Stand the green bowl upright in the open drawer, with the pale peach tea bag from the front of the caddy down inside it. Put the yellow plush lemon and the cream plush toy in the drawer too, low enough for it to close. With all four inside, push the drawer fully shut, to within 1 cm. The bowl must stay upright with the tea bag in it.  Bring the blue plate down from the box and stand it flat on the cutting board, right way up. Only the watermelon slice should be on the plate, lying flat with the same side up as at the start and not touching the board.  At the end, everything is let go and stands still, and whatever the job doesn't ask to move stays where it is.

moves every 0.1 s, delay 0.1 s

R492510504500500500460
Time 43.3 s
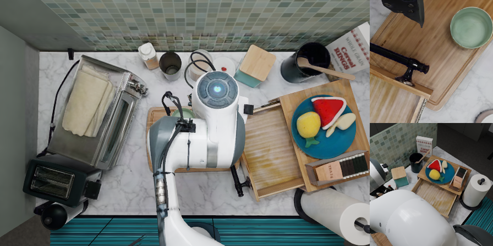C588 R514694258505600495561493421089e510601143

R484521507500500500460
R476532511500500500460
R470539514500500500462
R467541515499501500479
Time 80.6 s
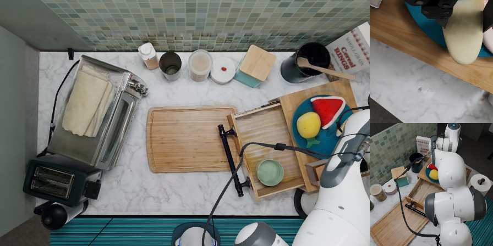C588 R655716257520597517565500424038e549627170

R498500498
R485500493500502500490
R472500488500503500490
R460499484500505500490
R453498483501505499490
R449497481502506499490
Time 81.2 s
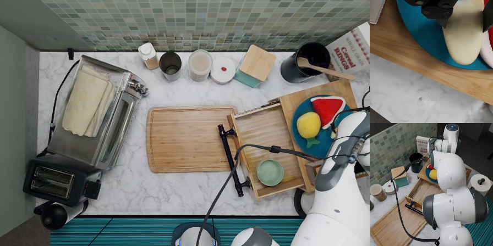C588 R649716254520597515563499422038e545622168

R461498485502504499490
R462499483502504499490
R463499483502504499490
R460499482502505498490
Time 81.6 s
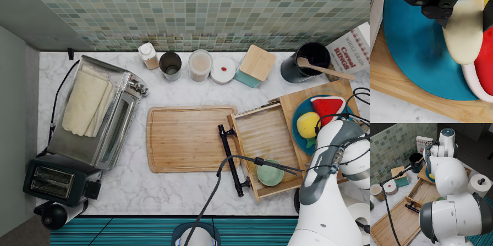C588 R636716250520597513559499420038e537614162

R468498487502504498490
R465497487503504498490
R463496487503504498490
R459496485503505498490
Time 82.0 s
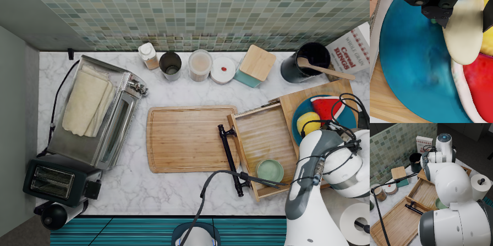C588 R626716245521597512556498417038e531608155

R468496489503504499490
R465495489503504499490
R465495488503504498490
R461495486503505498490
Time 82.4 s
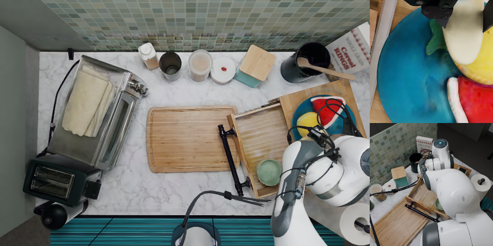C588 R615716240521597510552498415038e526604148

R469495491504503498490
R466494490504503499490
R465493489504504498490
R460493488504505498490
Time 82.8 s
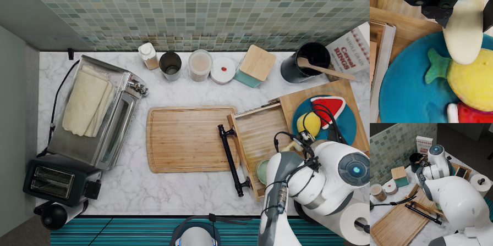C588 R604717235522597509548497412038e523601139

R467493493504503499490
R467502494505503499490
R469511494505503499490
R470517493504504498490
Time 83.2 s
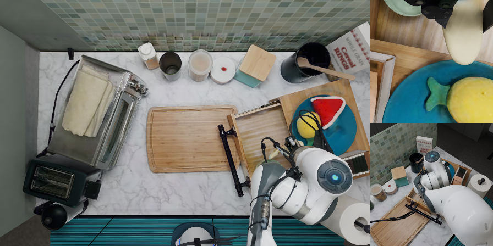C588 R594717231522597508545497411038e520599132

R480528498504503498490
R491534503504502498490
R502539507504501499490
R508530509503501499490
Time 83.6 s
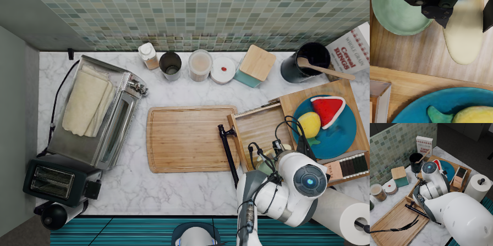C588 R587726227523597509542499409038e519599130

R515535510
R518539512
R519544513
R517538513
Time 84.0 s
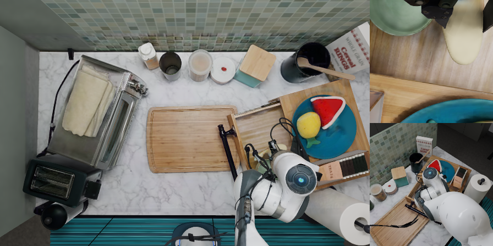C588 R587736227523597509543499409038e521600136

R514535512
R512530512
R511525513
R511522512
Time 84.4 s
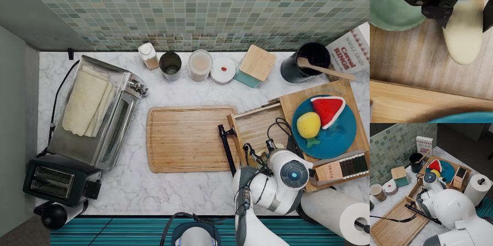C588 R589746227524597508542498409038e523602144

R511519512
R510515512
R510513512
R510512512
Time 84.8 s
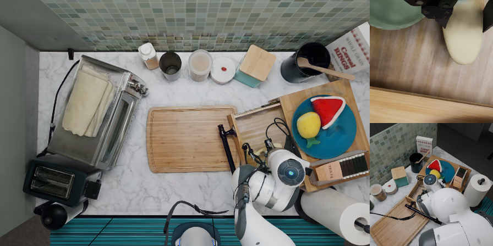C588 R589751227524597508542498409038e524604148

R509512512
R509513512
R509512512
R509509512
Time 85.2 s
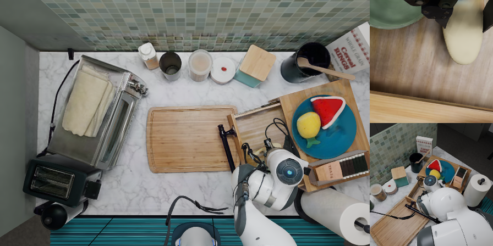C588 R589754227524597508541498409038e524604150

R509506512
R509504512
R509503512
R508503512503499500518
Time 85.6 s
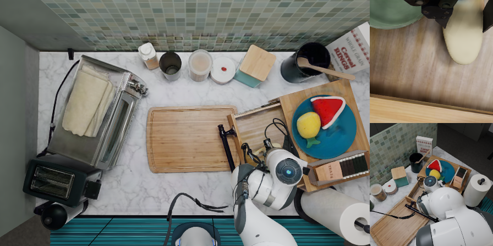C588 R590755228524597509541498409038e525605152

R508503511502499499518
R506503508501500499518
R504502506501500500513
R503501505
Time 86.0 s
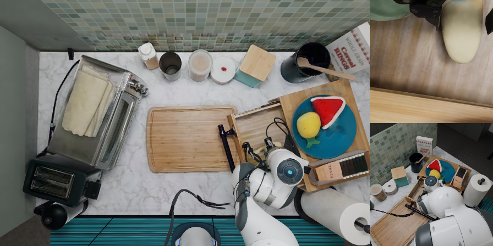C588 R591755229524597510542499409055e525606153

R503501505
R503501505
R503501505
R503501505
R503501504
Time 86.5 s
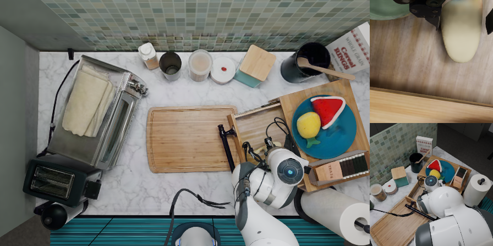C588 R591755229524597510542500409055e526606153

R503501504
R502501502
R501501502
hold
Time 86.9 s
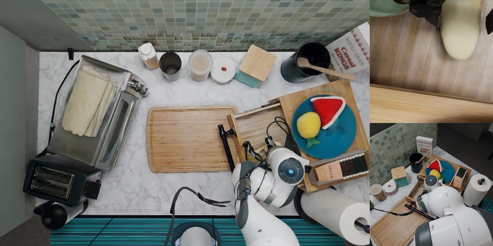C588 R591756230524597511542500409055e526606154

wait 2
R498486499
R494472498
R492452496
R488433493
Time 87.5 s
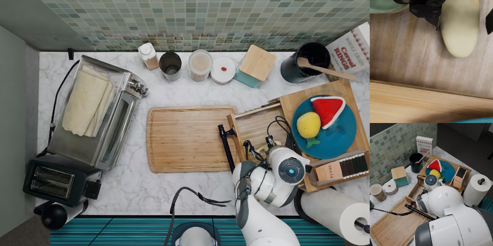C588 R592754231524596512542501409055e525605152

R488417491
R490408489
R492430487
R502437493497495500500
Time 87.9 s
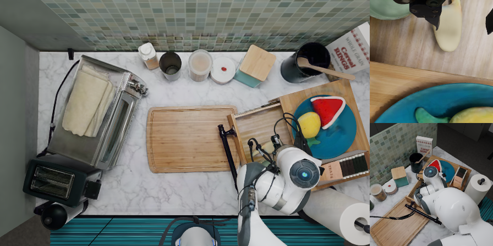C588 R590734233523597513542502409055e522601140

R510443500495490501500
R522454510492484503534
R529463518492481505534
R525478516493484505533
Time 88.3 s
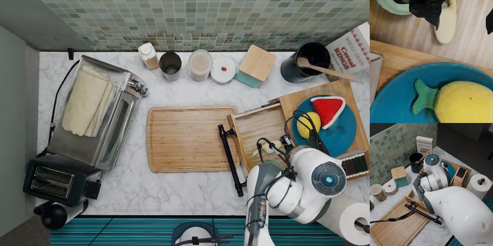C588 R593717234520597513552501414062e520599133

R530492520492483505520
R532502524491482505508
R526504519492486504500
R532504521491485504500
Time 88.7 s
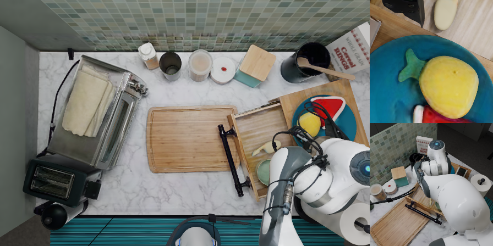C588 R600713241513599512567500426089e523602142

R535503522491483505500
R529500516492486505500
R531499517493486505500
R528500516493487504500
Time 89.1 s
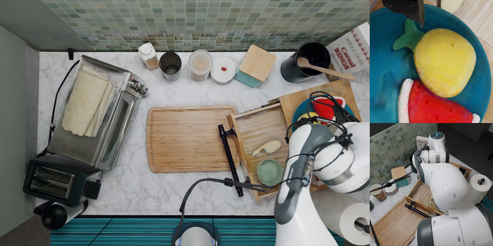C588 R608714247507599508579499439089e528607155

R525500515493487504500
R520499512494490503500
R516502509495493503500
R511505505496496502500
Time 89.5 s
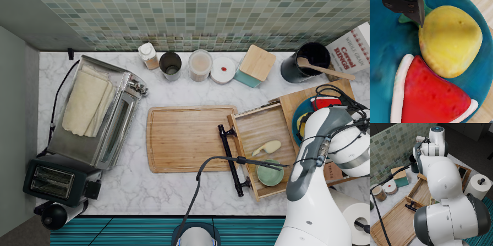C588 R614716253503600504586499450089e534614164

R508505501496497502500
R506504499497498502500
R505503498497499502500
R505502498497499502500
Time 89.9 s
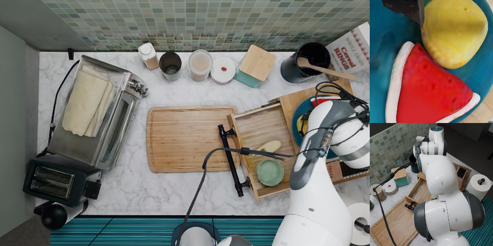C588 R617719255502600503589500454089e536618168

R505502498497499501500
R505501498497499501500
R504499497
R503496496
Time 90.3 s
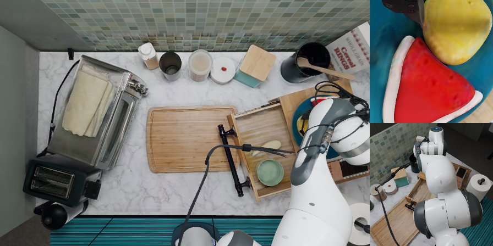C588 R618722256501600502590500456089e538620170

R502494495
R501493494
R500493494
R500494494
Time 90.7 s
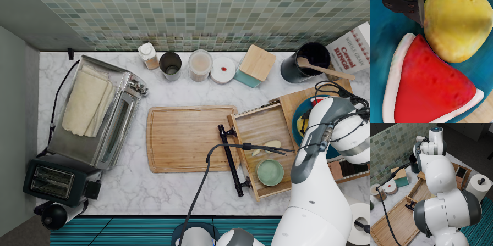C588 R618722256501600502590500456089e538621171

R500494494
R500494494
R500494494
R500494494
R501494494
R502496496
R502498497
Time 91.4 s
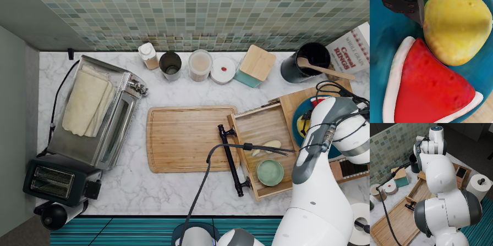C588 R618721255500600501590500456089e538621171

R501499497
R501500498
R501500498
R501500498
R501500498
R501500498
R501500498
R501500498
R501500498
R501500498
R501500498
R502500498
R499508497
R496516495
R496523495
R496528496
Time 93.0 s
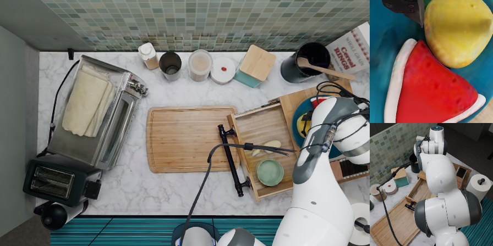C588 R618722254499600499590500456089e539621171

R497527499
R497524501
R497516502
R497509503
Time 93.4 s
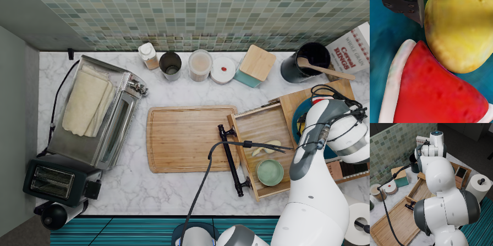C588 R618729253499600498590500456089e539622172

R497504504
R497502504
R496502503
R496501502
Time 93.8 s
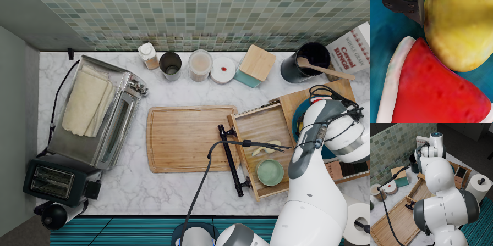C588 R618731253500600498590499456089e539622172

R496501502502501500460
R496500502502501500460
R496500501502501500460
R496500501502501500460
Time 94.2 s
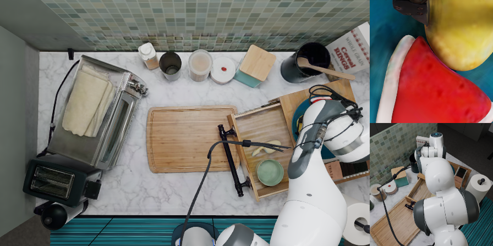C588 R618731253500600498590499456077e539622172

R495500501502501500460
R495500501502501500460
R495500500
R495499500
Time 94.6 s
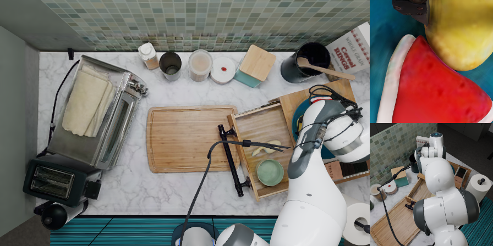C588 R618731253501600499589499455077e539622172

R494499500
R494499500
R494489500
R494479500
R494467500
R494457499
R494464497
R495474496
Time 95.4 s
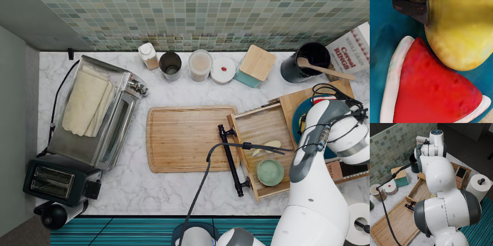C588 R618725255501600501589500455077e538621171

R496486495
R497494494
R498496494
R498496494
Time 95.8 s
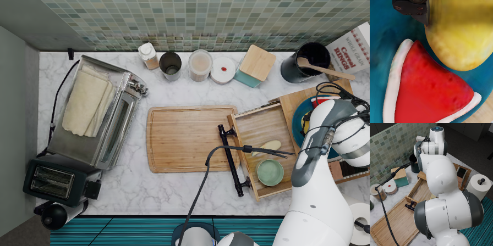C588 R617721255500600502589500455077e538619169

R499496495
R499496495
R499496495
R500496496
R500495496
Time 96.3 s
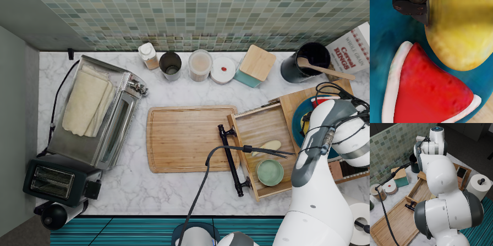C588 R617721254500600501589501455077e537619169

R500495496
R500495496
R500495496
R500495496
R500496497
R501497497
R501498498
hold
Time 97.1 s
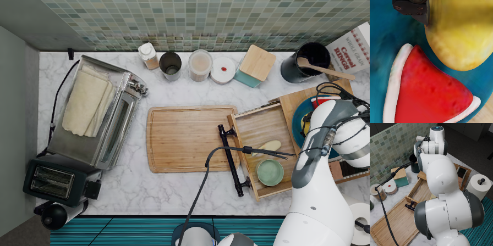C588 R617720254500600501589501455077e537619169

hold
hold
hold
hold
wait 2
